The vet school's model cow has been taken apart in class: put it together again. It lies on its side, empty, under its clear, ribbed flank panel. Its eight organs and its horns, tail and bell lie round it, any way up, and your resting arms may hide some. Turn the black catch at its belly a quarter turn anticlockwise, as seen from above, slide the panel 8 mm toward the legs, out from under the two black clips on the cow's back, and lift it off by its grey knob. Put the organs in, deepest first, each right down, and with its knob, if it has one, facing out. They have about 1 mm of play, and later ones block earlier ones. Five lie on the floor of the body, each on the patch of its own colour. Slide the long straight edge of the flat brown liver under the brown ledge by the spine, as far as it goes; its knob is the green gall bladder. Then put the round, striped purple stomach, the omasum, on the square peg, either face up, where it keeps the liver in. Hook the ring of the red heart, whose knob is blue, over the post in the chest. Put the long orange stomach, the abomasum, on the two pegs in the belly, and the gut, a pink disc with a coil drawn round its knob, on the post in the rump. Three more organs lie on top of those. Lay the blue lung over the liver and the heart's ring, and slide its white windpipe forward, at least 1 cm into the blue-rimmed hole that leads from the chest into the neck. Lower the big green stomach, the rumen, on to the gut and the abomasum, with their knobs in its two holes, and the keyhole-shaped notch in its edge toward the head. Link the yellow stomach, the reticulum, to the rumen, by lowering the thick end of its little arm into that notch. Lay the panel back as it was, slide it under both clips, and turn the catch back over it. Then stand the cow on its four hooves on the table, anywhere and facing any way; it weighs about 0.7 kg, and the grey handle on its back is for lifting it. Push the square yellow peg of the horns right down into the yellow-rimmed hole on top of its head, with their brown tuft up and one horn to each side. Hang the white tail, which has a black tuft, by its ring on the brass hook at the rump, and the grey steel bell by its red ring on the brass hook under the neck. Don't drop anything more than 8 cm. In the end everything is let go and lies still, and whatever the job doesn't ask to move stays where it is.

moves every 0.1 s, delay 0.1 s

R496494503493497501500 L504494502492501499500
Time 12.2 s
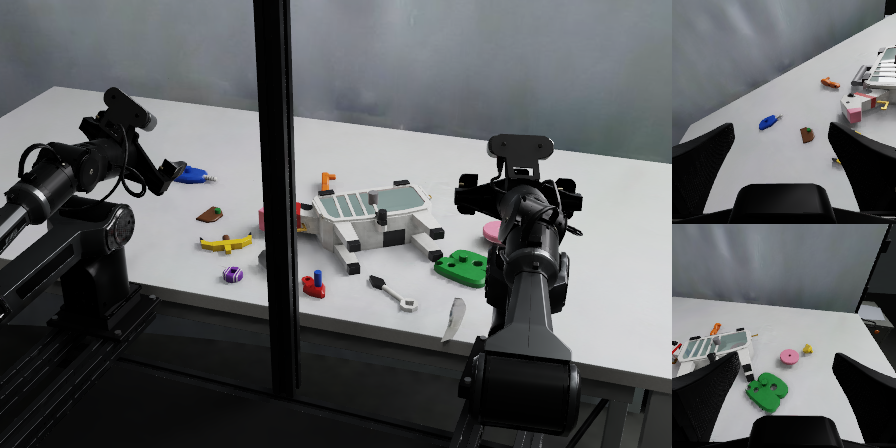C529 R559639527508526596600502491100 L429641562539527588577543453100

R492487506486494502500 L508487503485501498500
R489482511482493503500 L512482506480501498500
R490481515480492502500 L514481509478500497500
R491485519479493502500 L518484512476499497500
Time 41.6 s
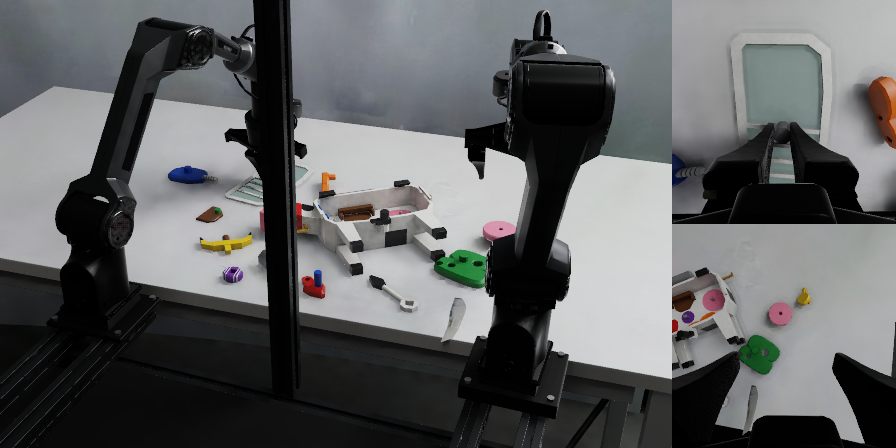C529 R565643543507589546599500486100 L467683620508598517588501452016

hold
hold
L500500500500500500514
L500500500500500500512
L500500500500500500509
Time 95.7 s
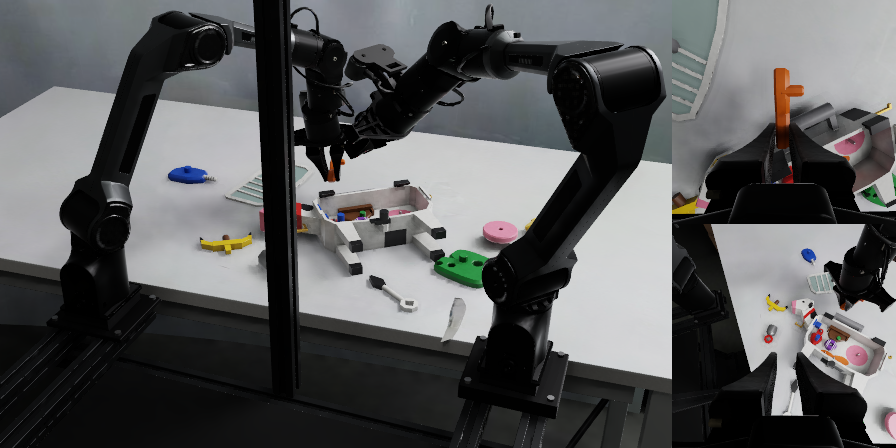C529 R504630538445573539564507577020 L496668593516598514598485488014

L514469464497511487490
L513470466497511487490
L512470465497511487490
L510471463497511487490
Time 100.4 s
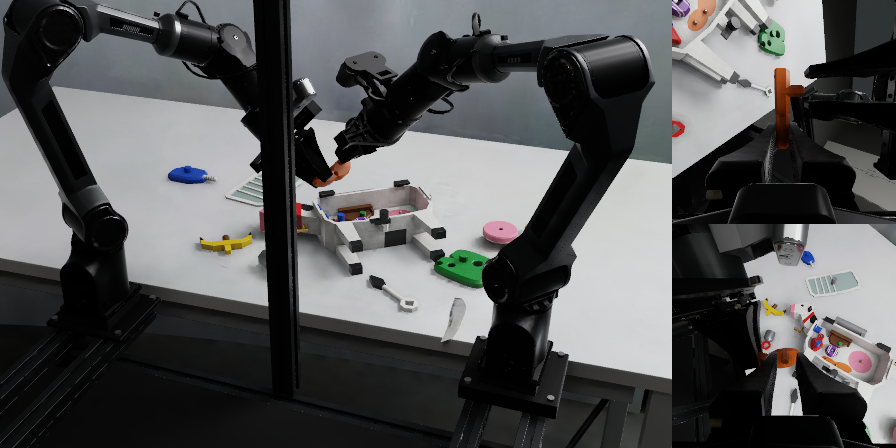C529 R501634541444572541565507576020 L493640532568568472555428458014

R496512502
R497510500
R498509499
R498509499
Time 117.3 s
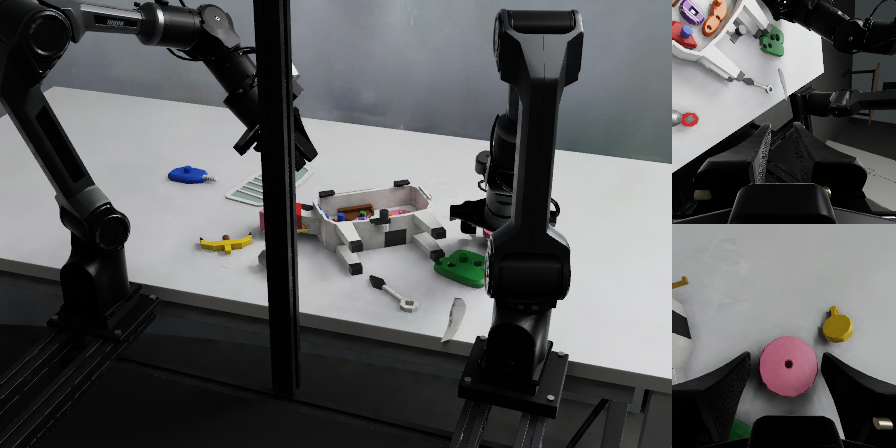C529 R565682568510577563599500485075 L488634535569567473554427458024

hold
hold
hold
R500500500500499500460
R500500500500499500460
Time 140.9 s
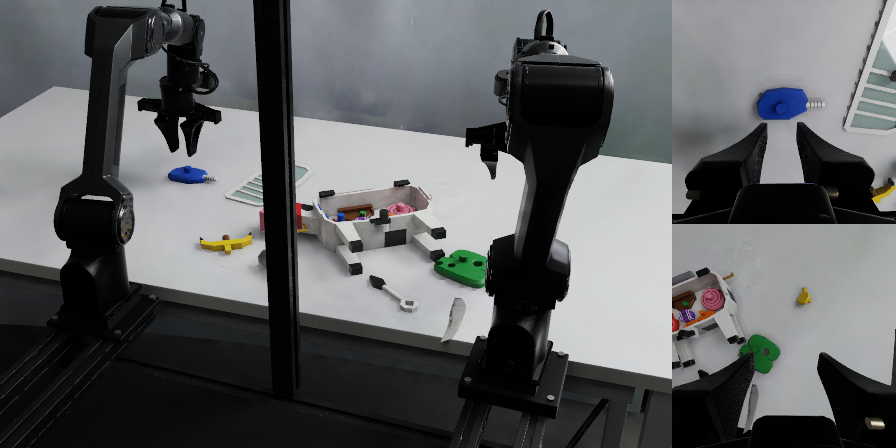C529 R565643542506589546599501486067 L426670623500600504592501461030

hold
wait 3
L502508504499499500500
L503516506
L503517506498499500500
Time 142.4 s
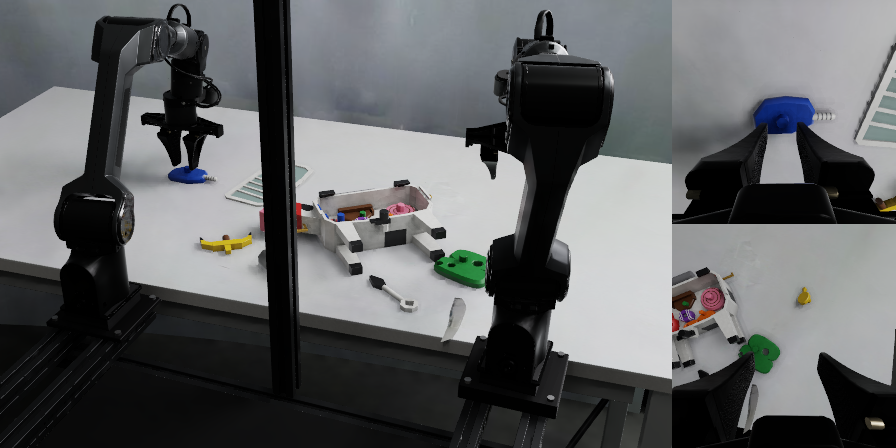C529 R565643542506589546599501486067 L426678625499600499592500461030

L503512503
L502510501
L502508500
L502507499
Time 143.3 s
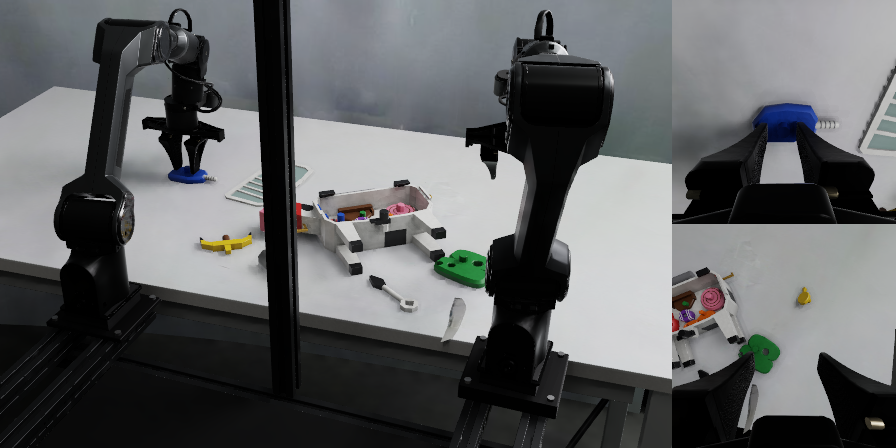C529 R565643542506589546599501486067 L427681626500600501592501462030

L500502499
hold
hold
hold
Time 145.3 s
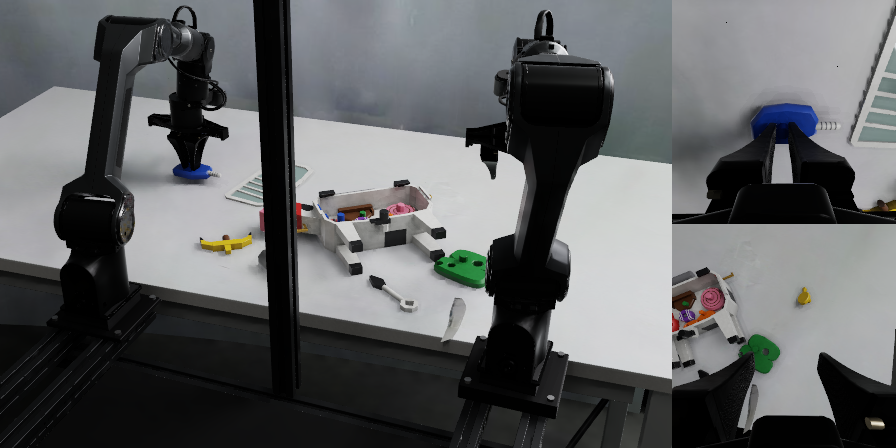C529 R565643542506589546599501486067 L430678624500600501589500454013

L530485477497525500490
L528485476497525500490
L527485475497525499490
L525485474497525499490
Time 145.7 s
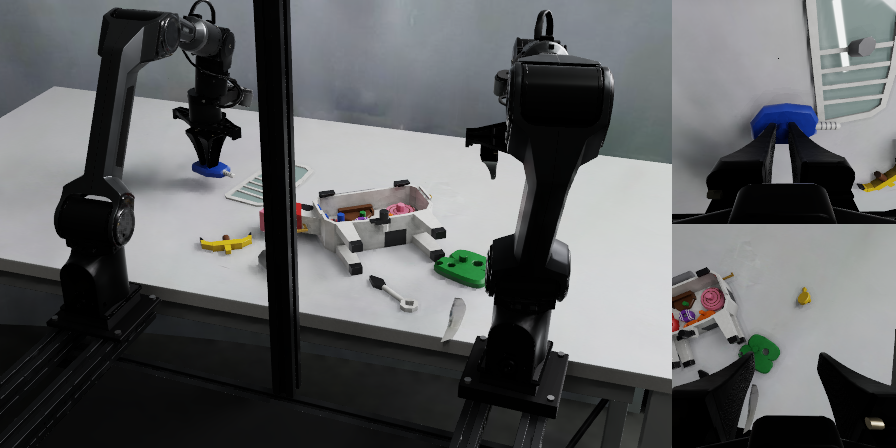C529 R565643542506589546599501486067 L440674618500600498573499432013

L525486474497526499490
L524487473497526499490
L523487472497525499490
L522487472497525499490
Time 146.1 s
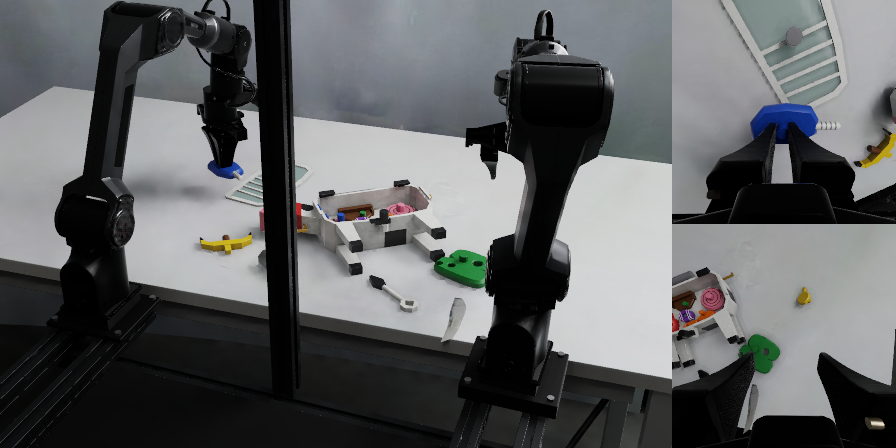C529 R565643542506589546599501486067 L447671610499600496551497414013

L522487471497525499490
L521488471497525499490
L520488470497525499490
L519489472497525499490
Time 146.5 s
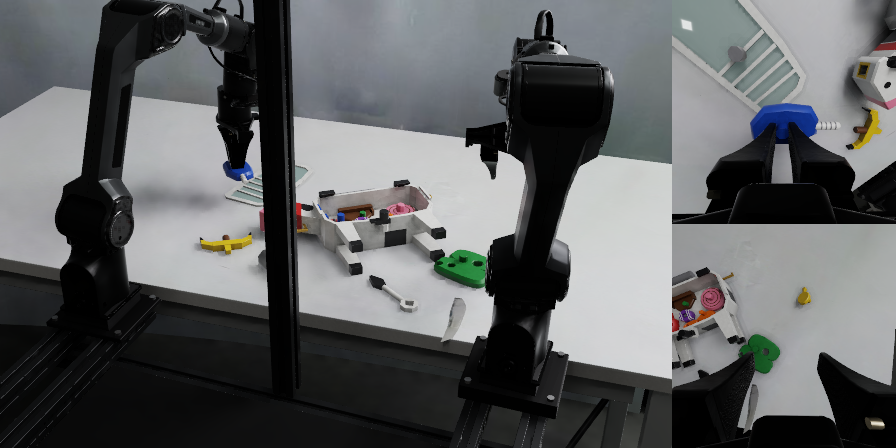C529 R565643542506589546599501486067 L454668602498600494525495403013

L520490474497525499490
L522490477498525499490
L523491480498525499490
L526492483499525498490
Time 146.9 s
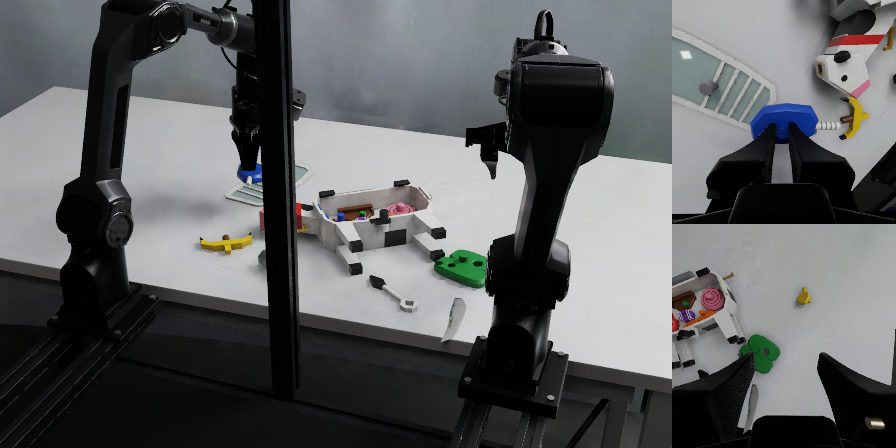C529 R565643542506589546599501486067 L461665595497600493498493400013

L527492486499525498490
L530492489500525498490
L534491492500526497490
L535492492500526497490
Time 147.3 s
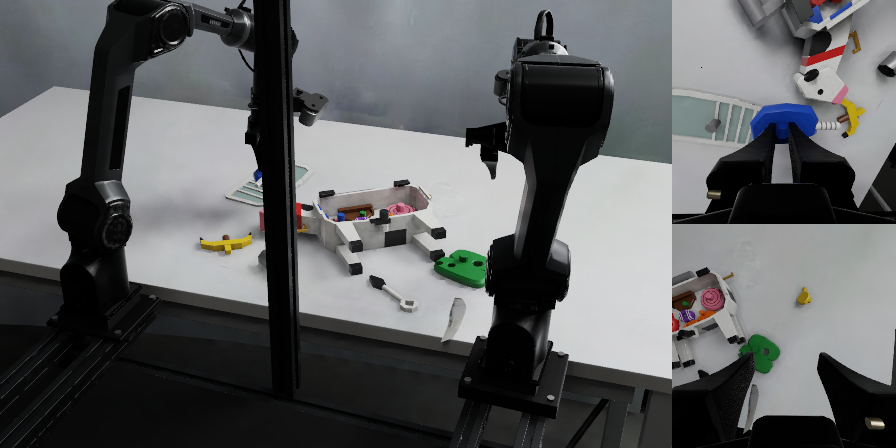C529 R565643542506589546599501486067 L469664591496600494470494405013

L534494491500525498490
L534495488500525498490
L534495487500525498490
L534494487500525498490
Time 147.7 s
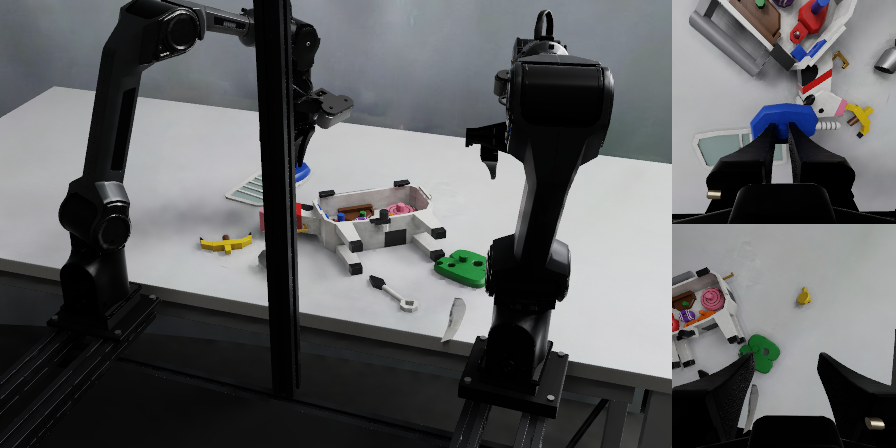C529 R565643542506589546599501486067 L480662589497600497445496417013

L534494486500525498490
L534494485501525498490
L534495483501525498490
L534495482501525498490
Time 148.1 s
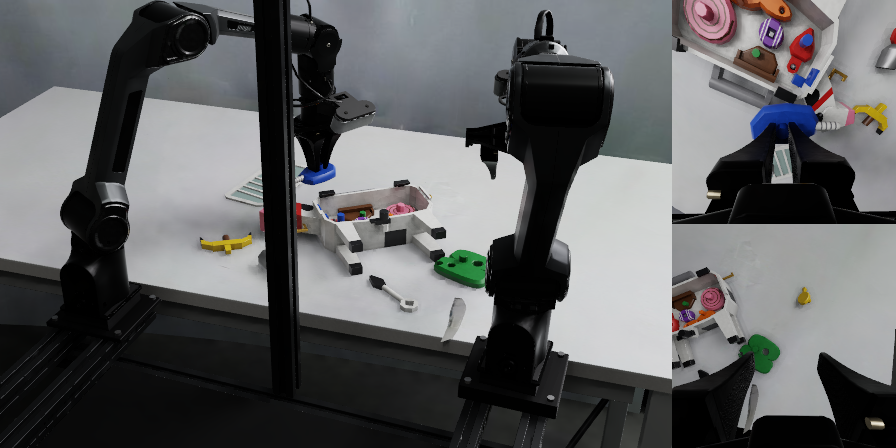C529 R565643542506589546599501486067 L490661585498600500424499435013

L534495482501525498490
L532496482501524498490
L528498483501522499490
L524499485500518499490
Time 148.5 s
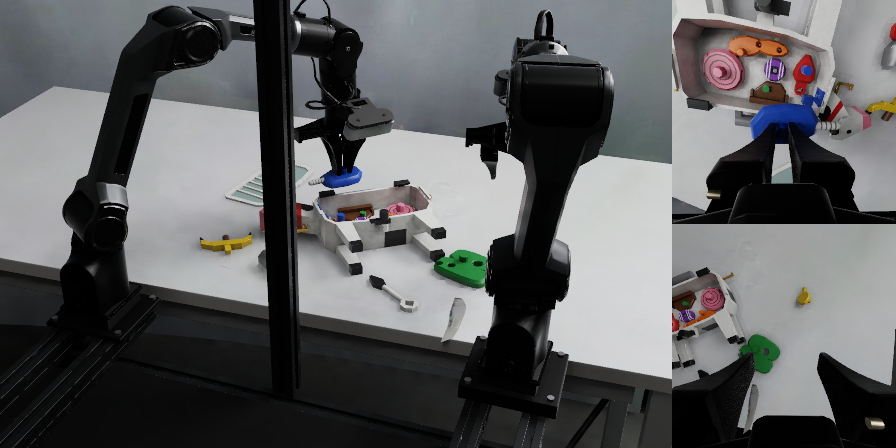C529 R565643542506589546599501486067 L500661580500600502410500457013

L516504489499512499490
L509508493499507499490
L505509496499504499490
L504510496499503499490
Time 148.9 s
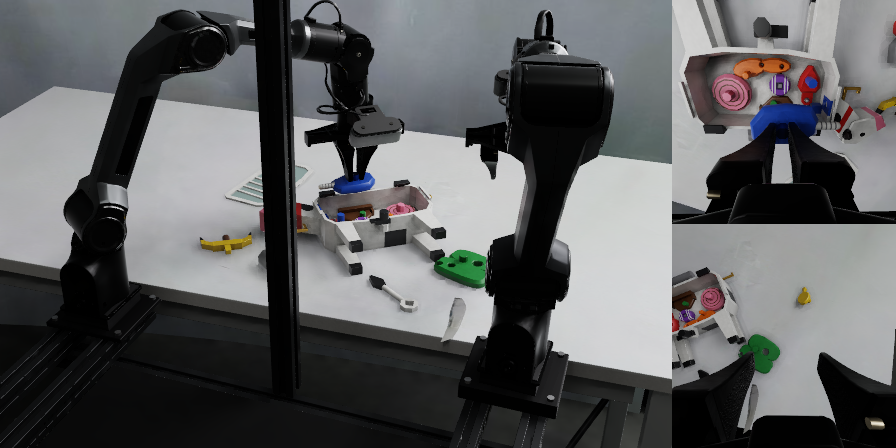C529 R565643542506589546599501486067 L504662578500600502405501469013

L504510496
L503510496
L503510495499503500490
L503508495
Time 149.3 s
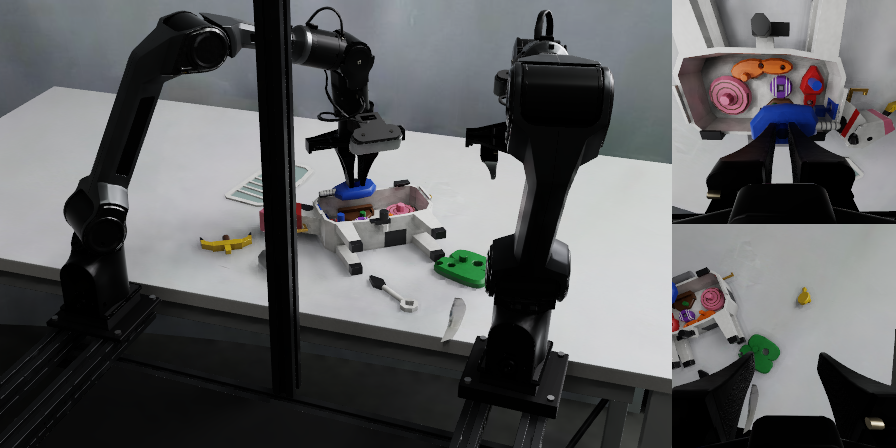C529 R565643542506589546599501486067 L505665578500600502405501470013

L503505496
L503503496
L502502497
L502501497
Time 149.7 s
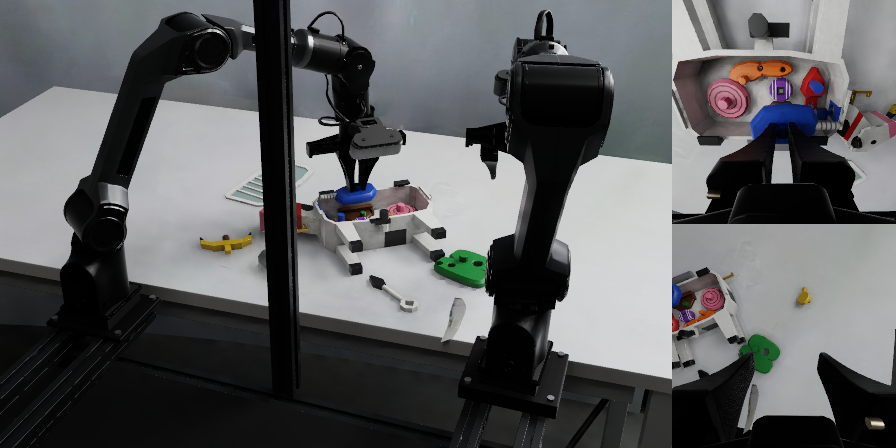C529 R565643542506589546599501486067 L505667577500600502404501471013

L502501497
L502501497
L501501497
L501500497
hold
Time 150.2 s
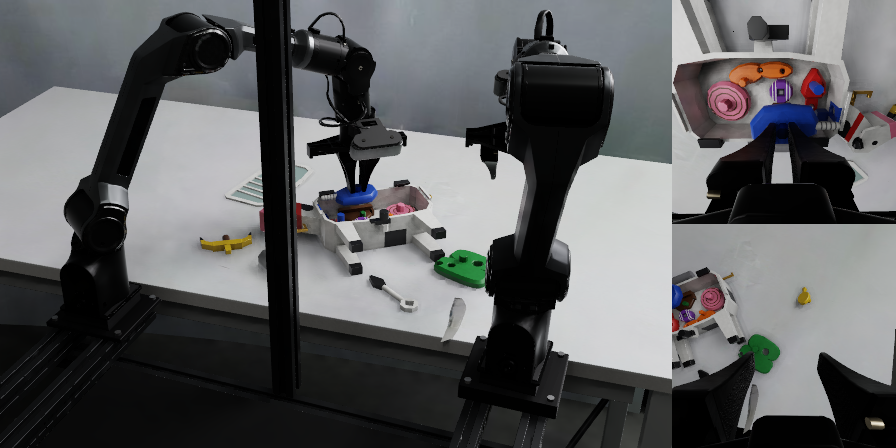C529 R565643542506589546599501486067 L505667577500600502404501472013

hold
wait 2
L500503500
L501505500
L501506500
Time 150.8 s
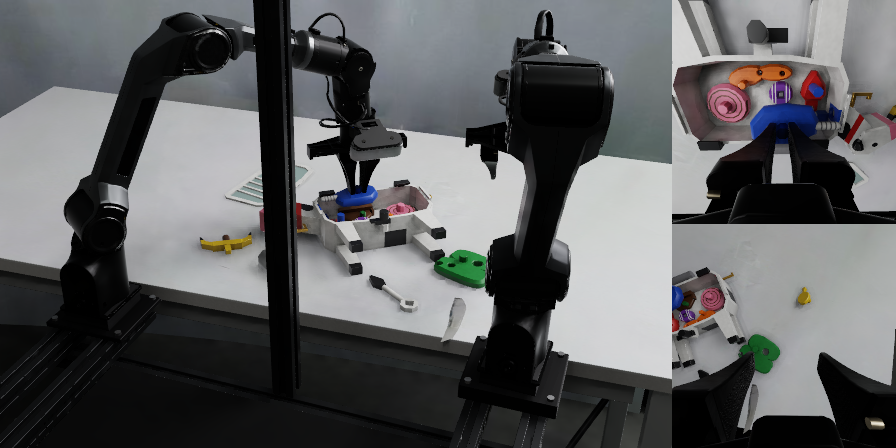C529 R565643542506589546599501486067 L505667577500600501404501472013

L501507499
L501509499
L501507499
L501505500
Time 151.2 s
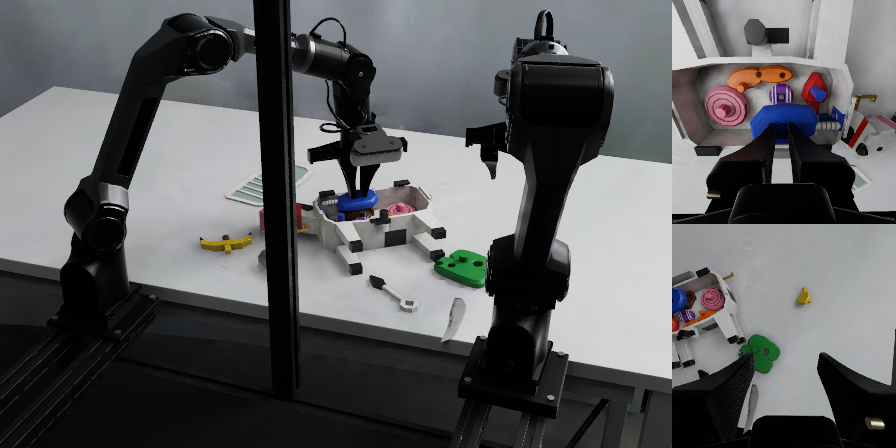C529 R565643542506589546599501486067 L506670576500600501404501473013

L500502500
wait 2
L500502501
L500504501
L500506501
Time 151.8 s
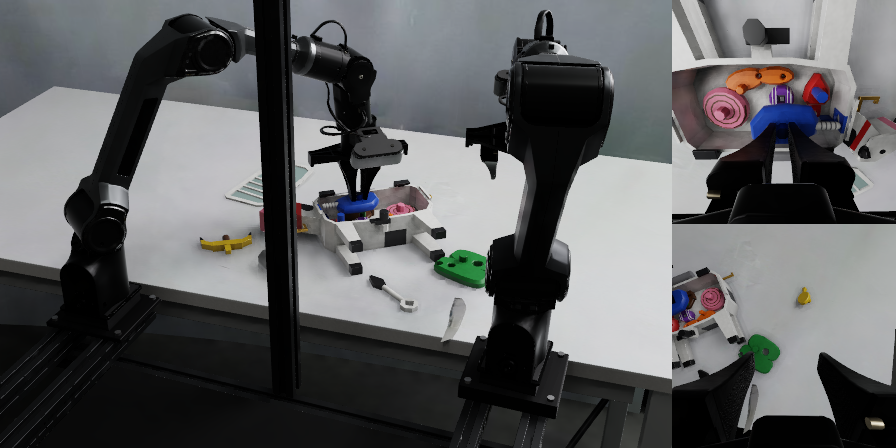C529 R565643542506589546599501486067 L506670576500600501404501473013

L500508501
L500509501
L500509501
L500507501
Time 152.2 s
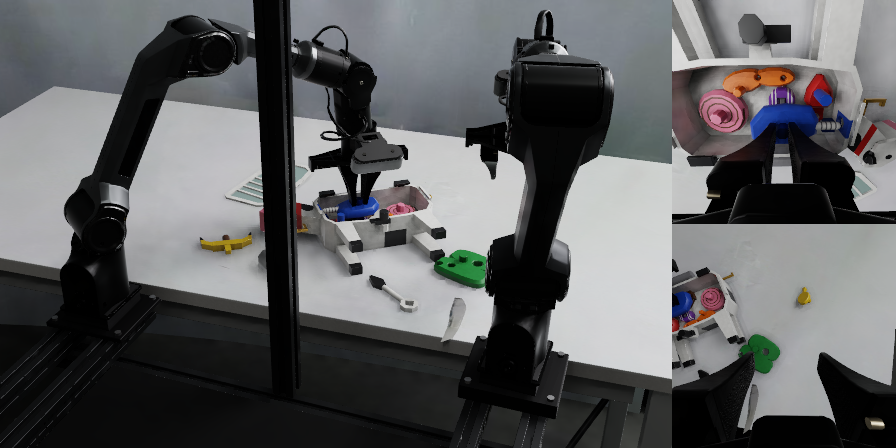C529 R565643542506589546599501486067 L506673576500600501404501473013

L500504501
hold
hold
hold
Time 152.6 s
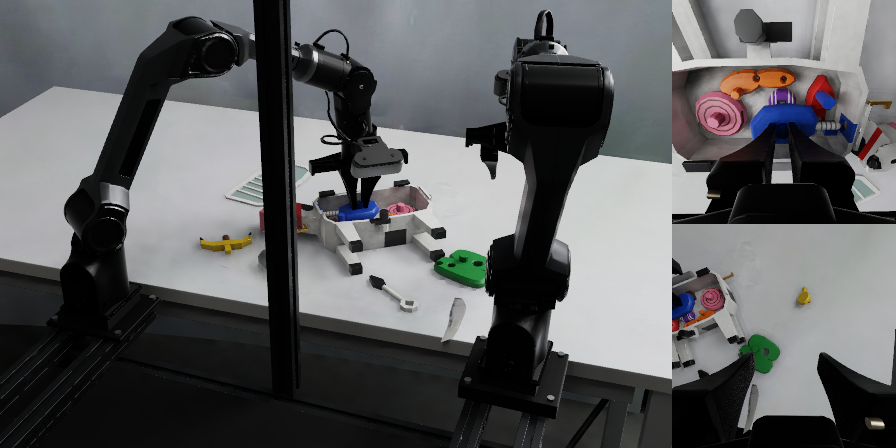C529 R565643542506589546599501486067 L506674576500600501404501473013

L496500500
L492500499
L493500499
L490500499
L489500499
L489500499
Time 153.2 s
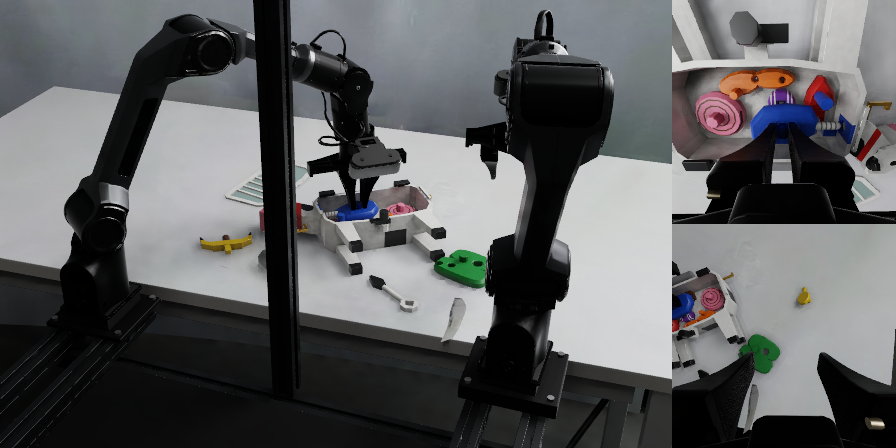C529 R565643542506589546599501486067 L505674576502600502404502473013

L488500498
L487500497
L486501497
L489501499
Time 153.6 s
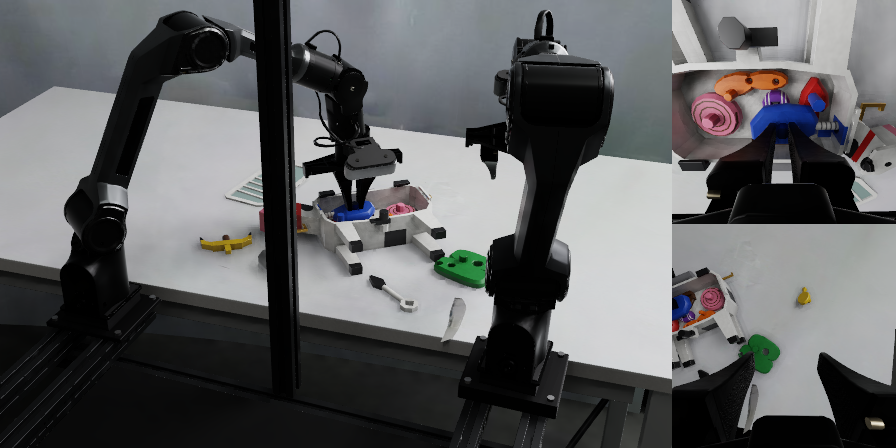C529 R565643542506589546599501486067 L504674575503600503404504473013

L491501499
L492501499
L492501499
L492501499
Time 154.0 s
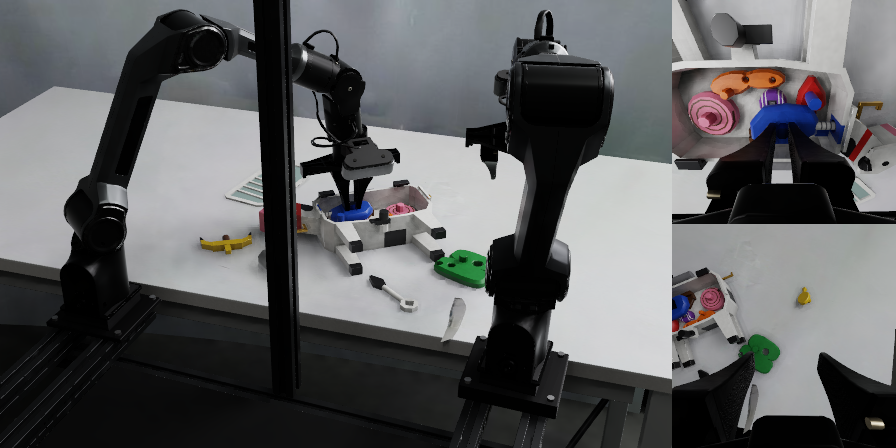C529 R565643542506589546599501486067 L503674575503600503404504473013

L494500499
L495500499
L497500500
hold
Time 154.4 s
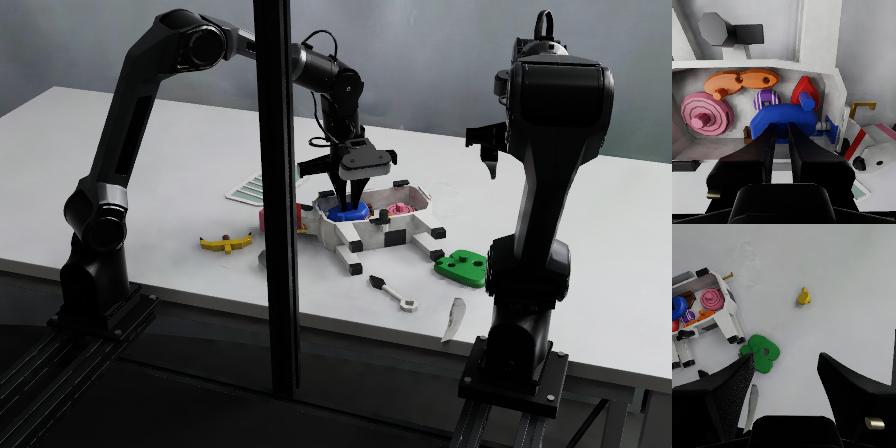C529 R565643542506589546599501486067 L502674574501600502404502473013

hold
hold
hold
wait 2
R493509503496506503460 L501499501500500500514
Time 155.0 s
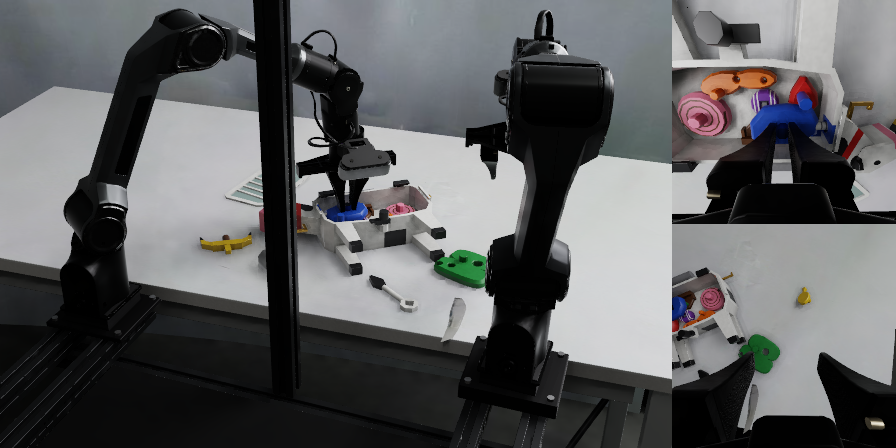C529 R565643542506589546599501486067 L501674574501600502404501472013

R486519505493511507460 L501500501500500500510
R480525506491516509472 L499485501500498499506
R478528507489518509491 L498471501500496498500
R476529507489519507500 L494466503501488496500
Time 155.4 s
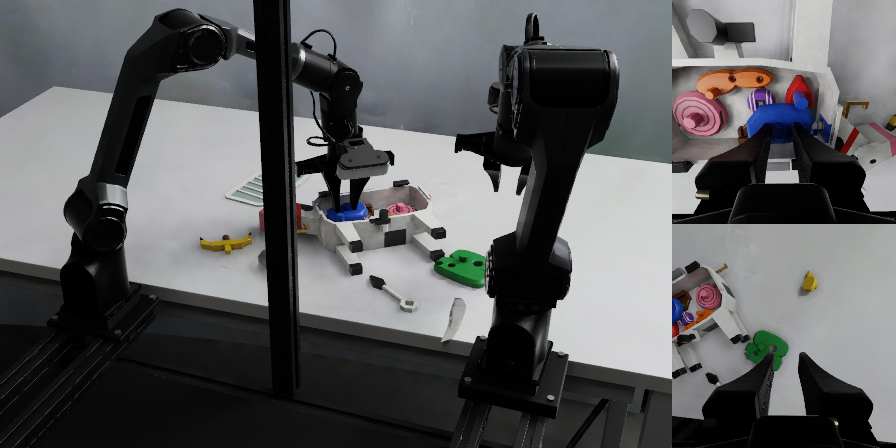C529 R560650543505593536596505474025 L500673574499600501404499472022

R475529507490520505500 L491466506502481494500
R475530505491521503500 L488472506501476493500
R474530504491521502500 L484478505501475494500
R474530501492521500500 L482482504501474494500
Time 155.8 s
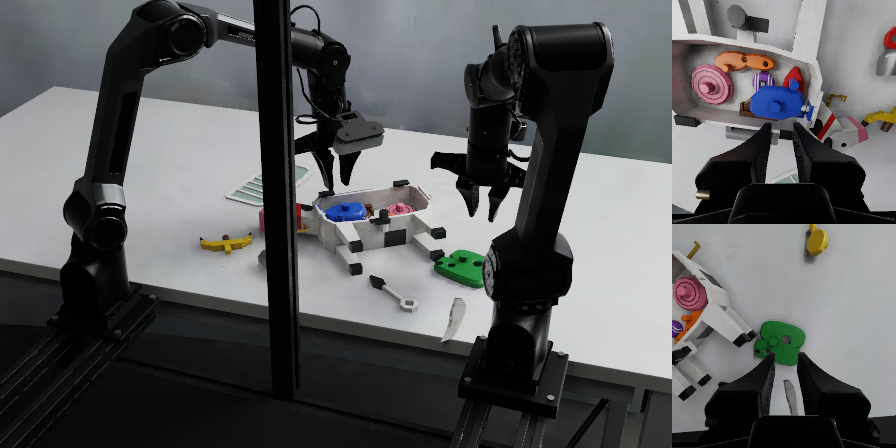C529 R552662543506598521588504452023 L496663576504600502411505454022

R474530500493521499500 L482483504501474494500
R483519501497514498500 L483483504501474494500
R492508503500507499500 L483483505501475493500
R497500504 L483484504501475493500
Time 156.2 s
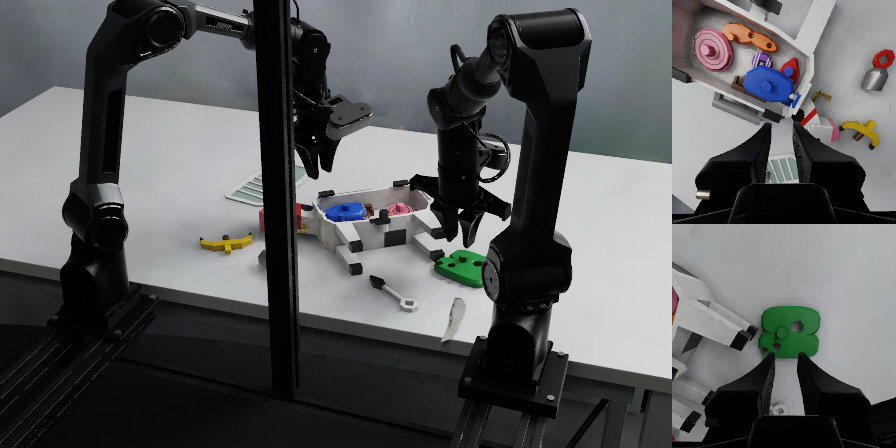C529 R545671542511599510577498436023 L489658576507600504428508431022

R499498504 L483485503501475493500
R499498504 L483485503502474492500
R499498503 L483485503502474492500
R499499503 L484485503502474491500
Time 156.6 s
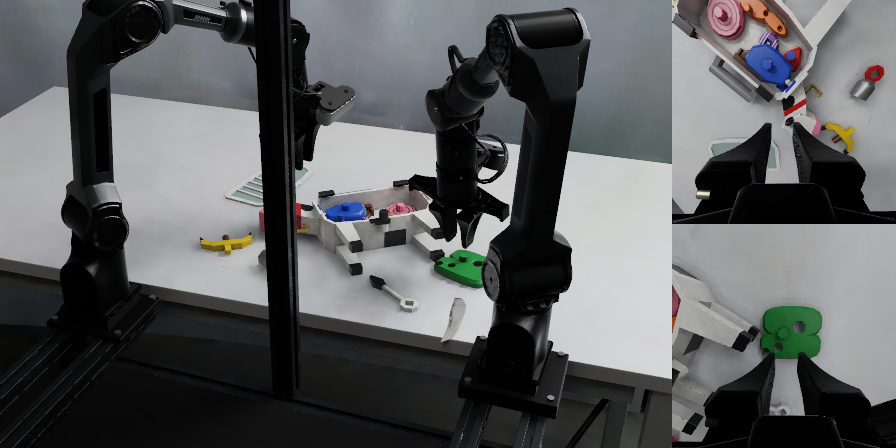C529 R545671542511599511576499435023 L482654576511599507450511414022

L485486503502475491500
L485486503502475491500
L485487503502475491500
L485487503502475490500
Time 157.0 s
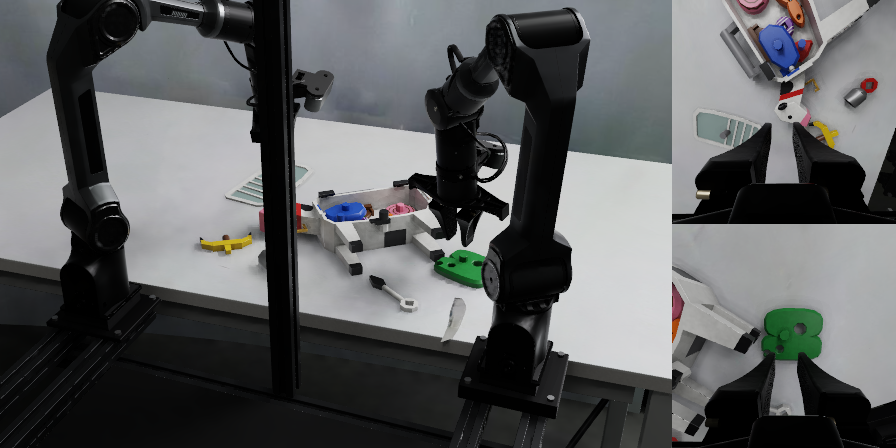C529 R545671543511599512576499435023 L475651576514598511476514404022

L485488502502475490500
L485488502503475490500
L485489502503475490500
L486490502503475489500
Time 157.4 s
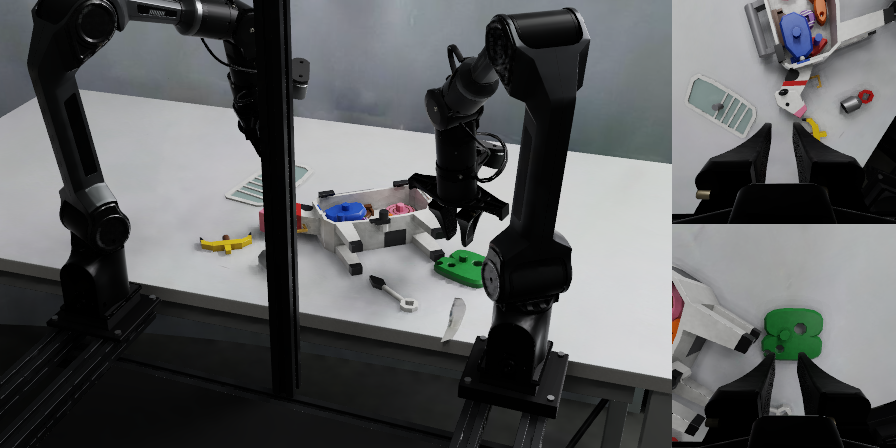C529 R545671543511599512576499435023 L468648575518597516505516401022

L486490501502475489500
L486490501502476489500
L485490501502476489500
L485491500503476489500
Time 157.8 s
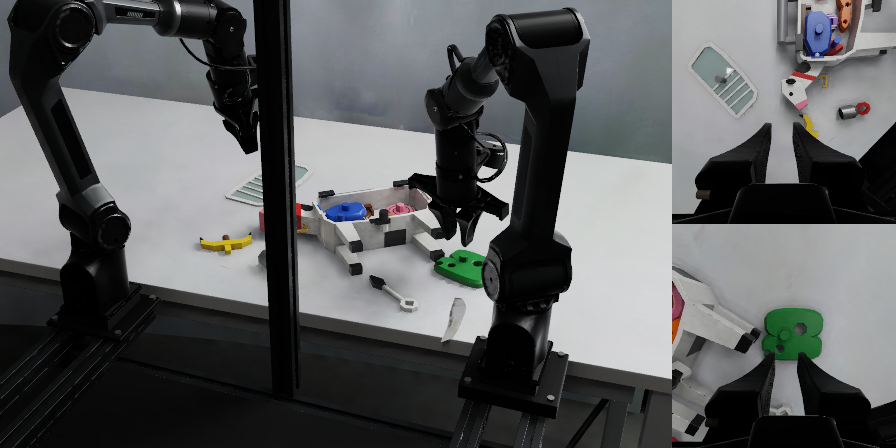C529 R545671543511599512576499435023 L462646574520595522533515407022

L486492500503475488500
L486493500503475488500
L486493500503476488500
L492494502503484491500
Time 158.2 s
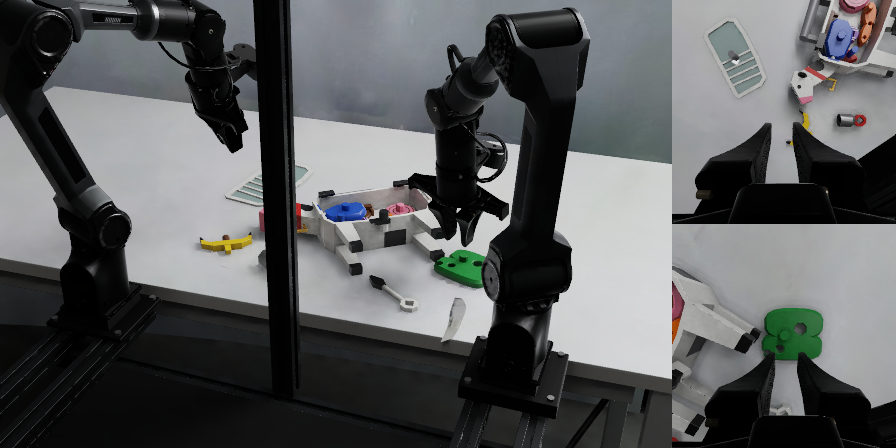C529 R545671543511599512576499435023 L455644572522593529558511419022

L494494502503485492500
L494494502503486492500
L494494501503485491500
L497495502502490493500
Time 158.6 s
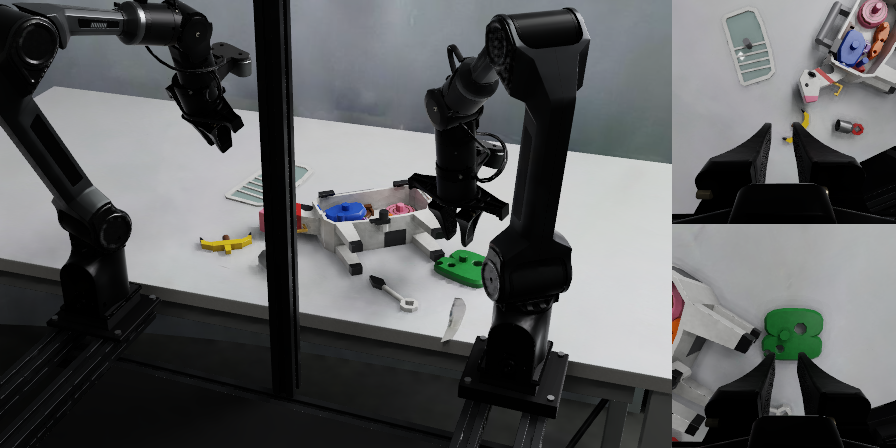C529 R545671543511599512576499435023 L451644571522592533572508431022

L498495503502491493500
L498495503503491493500
L498496501503489493500
L498496501502489492500
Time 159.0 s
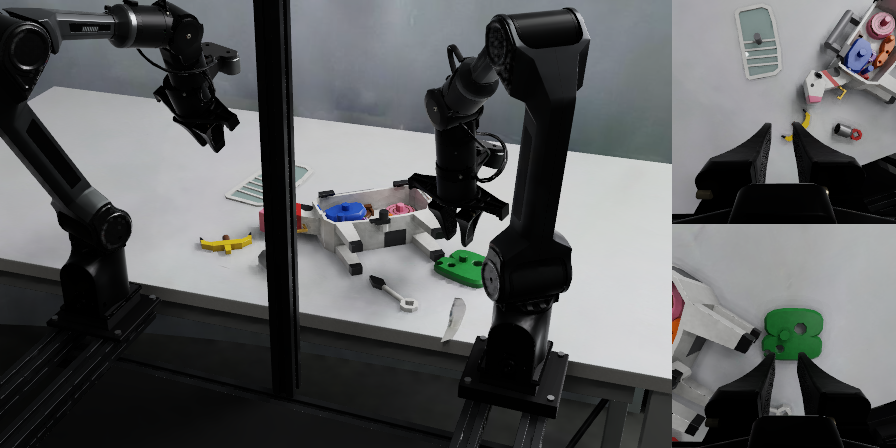C529 R545671543511599512576499435023 L449644571522591536579505439022

L498495502503491493500
L501495504503495495500
L504495504503497496500
L505495504503498497500
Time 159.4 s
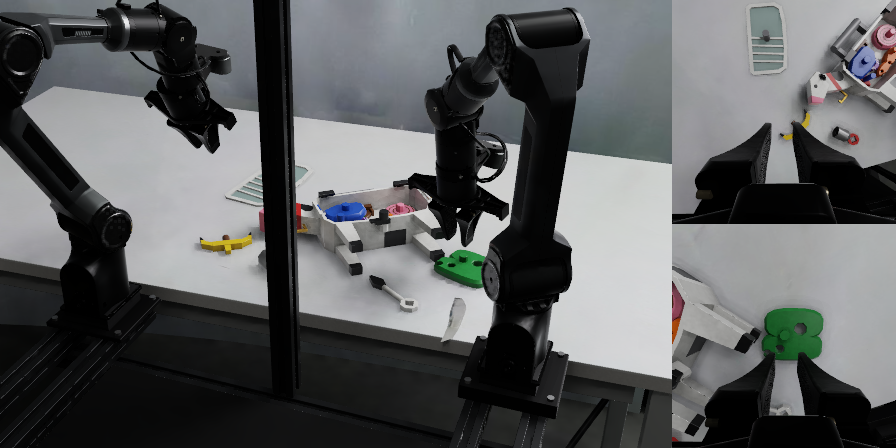C529 R545671543511599512576499435023 L447644570522590538584502446022

L505495505503499497500
L504495505503499497500
L504496504502500497500
L503497502
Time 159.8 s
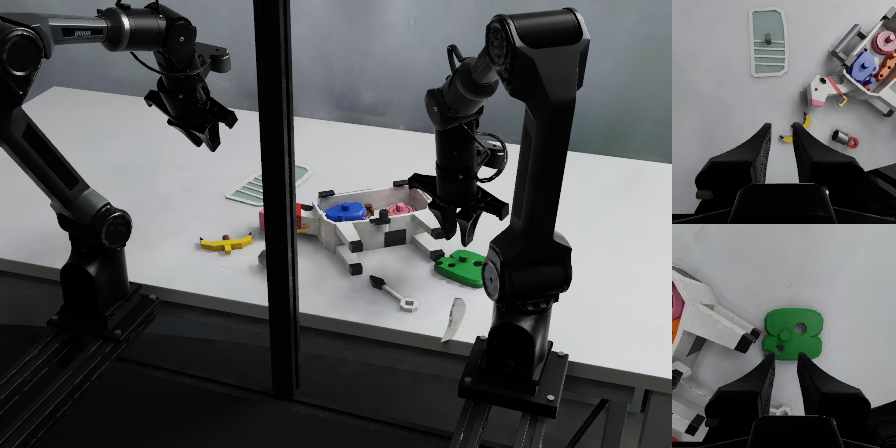C529 R545671543511599512576499435023 L447643571523589540585502447022

L502498501
hold
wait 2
R503508504
R506515507
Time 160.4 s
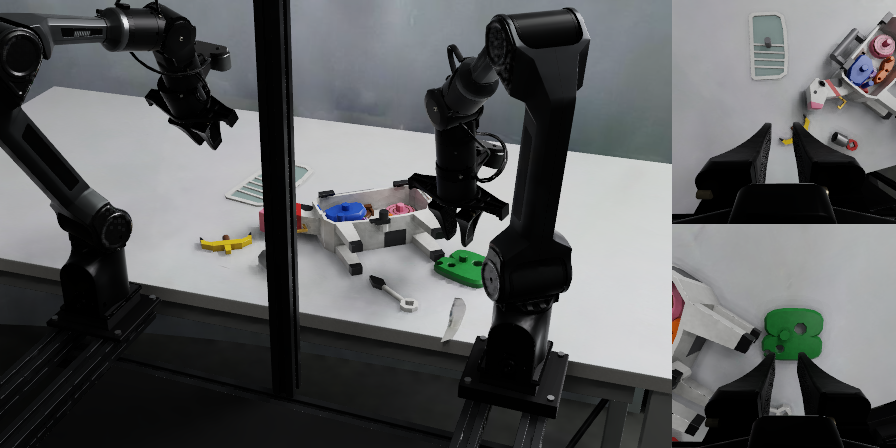C529 R545671543511599512576499435023 L448643571524588541585502447022

R506515507
R506515505
R506515503
R506514501
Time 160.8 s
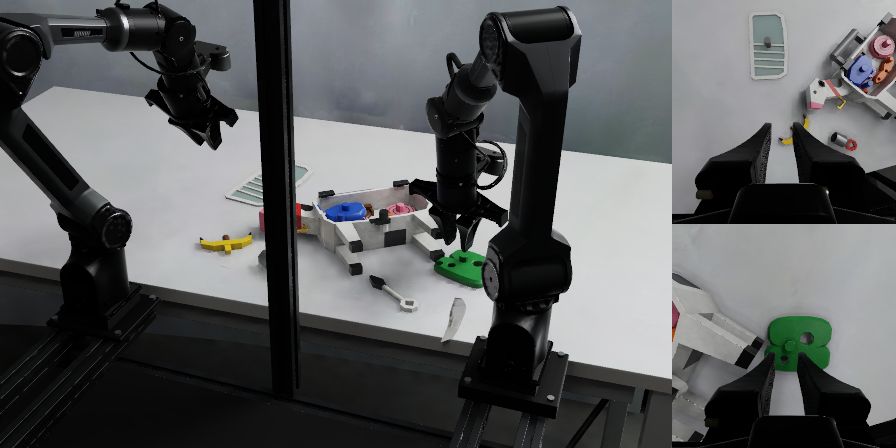C529 R546675546511599513576500435023 L448643571524588540585501447022

R506513499
R505510497
R505510496
R505510496
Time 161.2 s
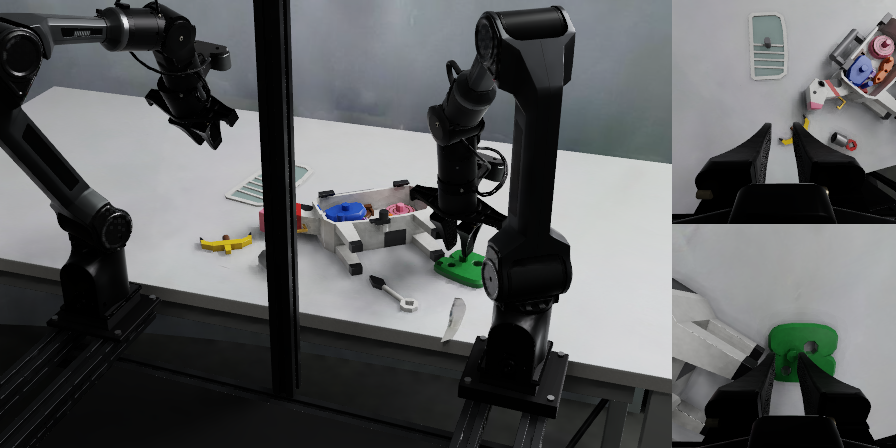C529 R546678547511599513576500436023 L448643571524588541585501447022

R505511495
R505510495
R504508495
R504508495
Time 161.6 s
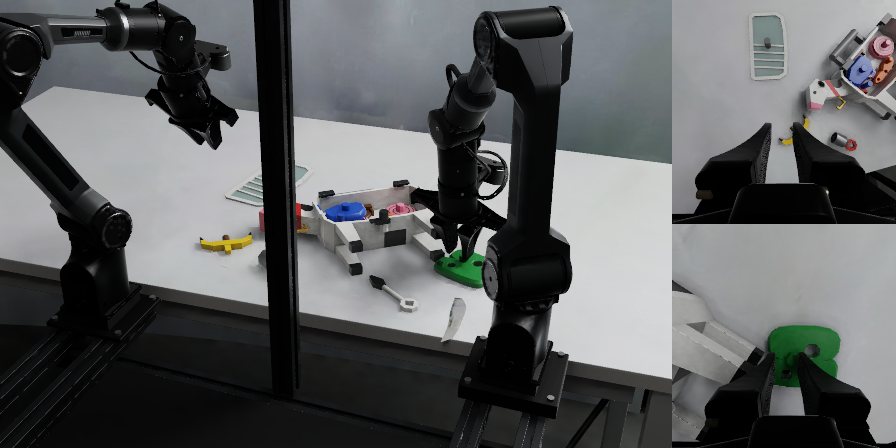C529 R547680548511598513577500436023 L448642571524588541585501447022

R504508494
R504508494
R504508494
R504508494
R504508494
R504508494
R504508494
R504508494
R504508494
R504508494
R504508494
R504508494499501499477
R504508494499501499477
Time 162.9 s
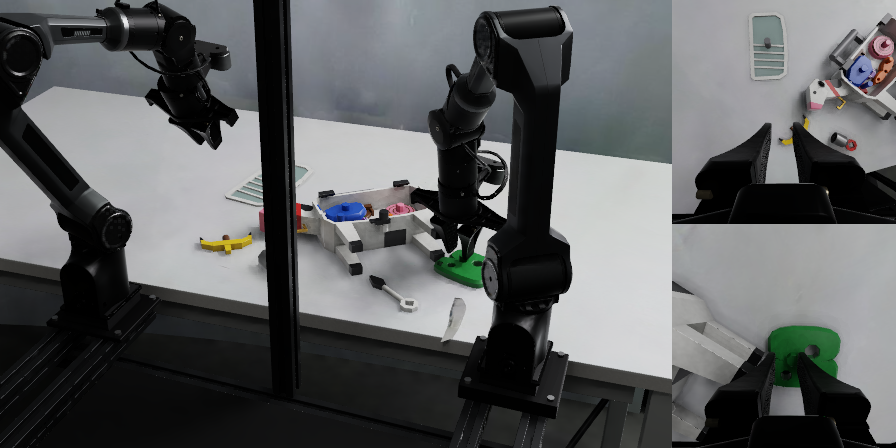C529 R547680548511598514577500436016 L448642571524588541585501447022

R501508495499501500492
R501507494
R501506494
R501506494
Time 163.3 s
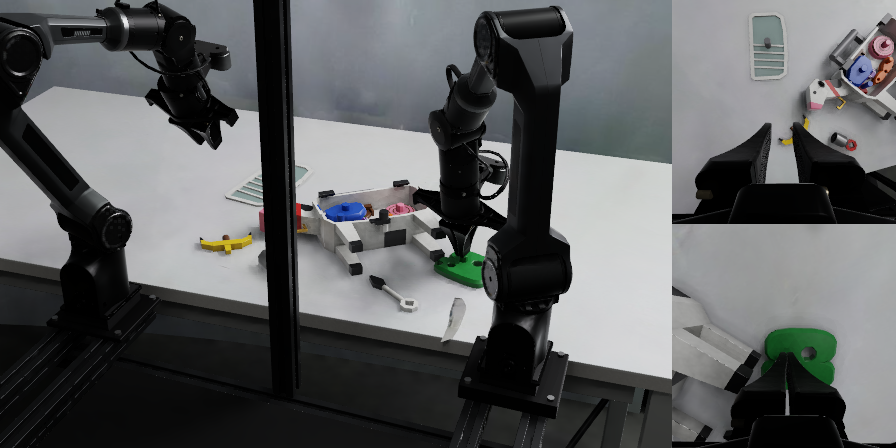C529 R548680548512598514576499435000 L448642571524588541585501447022

R501506494
R501506494
R500506494
R500506494
R500506494
R501506494
R501506494
R500506494
R500506494
R500506494
R501506494
R501506494
R501506494
R500506494498500501523
R500506494498500501523
R501506493498500500514
R504506490496500499500
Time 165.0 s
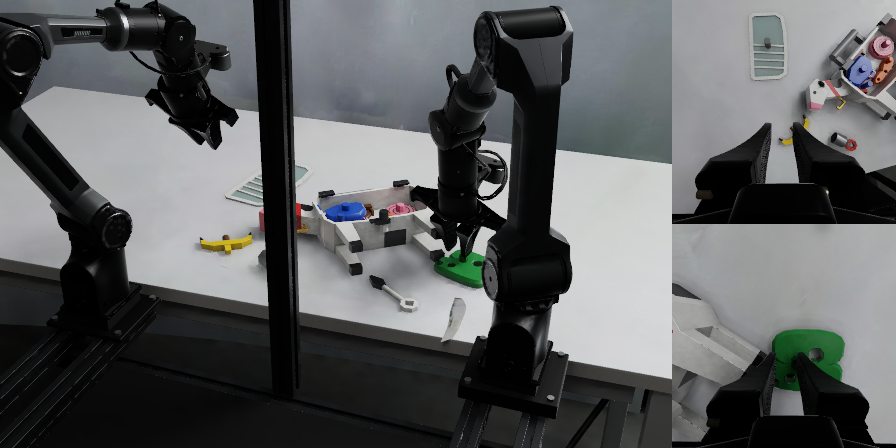C529 R546680549510598517576503436022 L448642571524588541585501447022

R505506489496500498500
R505506489496500498500
R504495486496501498500
R502484485496500498500
R497474480495500499500
R493465479496501500500
R493472486
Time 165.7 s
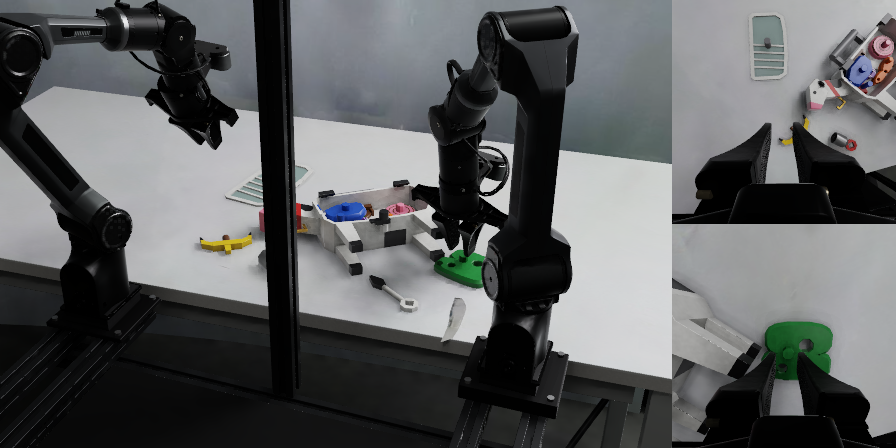C529 R546676545512598513576500435023 L448642571524588541585501447022

R496482494
R498489499
R499491500
R499491501
